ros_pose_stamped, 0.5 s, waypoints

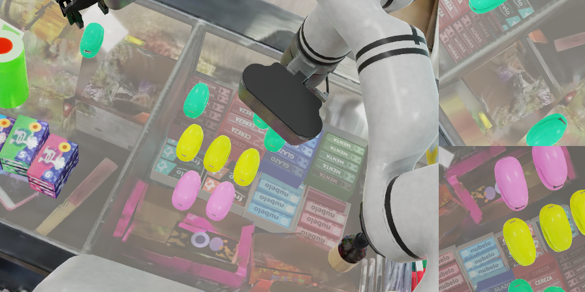R 494 -40 69, 21 6 -98, 31 94 13, 23. L 529 252 74, 22 7 -97, -85 50 -16, 38. Camera 0 -3 709, 53 1 -85, 33 -92 19
right_pose: {position: {x: 0.4939, y: -0.0396, z: 0.0690}, orientation: {x: 0.161, y: 0.981, z: 0.049, w: 0.100}}
right_gripper: {position: 0.0232}
left_pose: {position: {x: 0.5288, y: 0.2519, z: 0.0740}, orientation: {x: -0.498, y: 0.859, z: -0.027, w: 0.114}}
left_gripper: {position: 0.0376}

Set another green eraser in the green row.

right_pose: {position: {x: 0.4960, y: -0.0242, z: 0.0666}, orientation: {x: 0.071, y: 0.990, z: 0.052, w: 0.111}}
right_gripper: {position: 0.0000}
left_pose: {position: {x: 0.5295, y: 0.2500, z: 0.0746}, orientation: {x: -0.287, y: 0.951, z: 0.001, w: 0.118}}
left_gripper: {position: 0.0383}
